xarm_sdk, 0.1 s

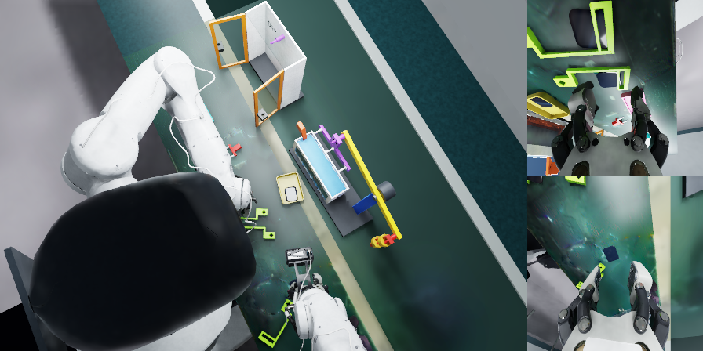R 270 -162 107, 9 24 -97, 95 -32 0, 50. L 185 132 36, -2 2 -100, -87 49 3, 61. Camera 187 -75 1213, 10 21 -97, 90 -45 0
right.set_servo_cartesian([269.6, -161.7, 106.7, 179.8, -14.8, 71.3])
right.set_gripper_position(350)
left.set_servo_cartesian([185.2, 132.2, 36.1, 178.3, 0.2, -119.6])
left.set_gripper_position(430)

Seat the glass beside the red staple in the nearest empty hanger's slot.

right.set_servo_cartesian([269.4, -161.7, 106.7, 179.8, -14.8, 71.3])
right.set_gripper_position(347)
left.set_servo_cartesian([185.3, 131.4, 33.5, 178.5, 0.2, -119.6])
left.set_gripper_position(441)
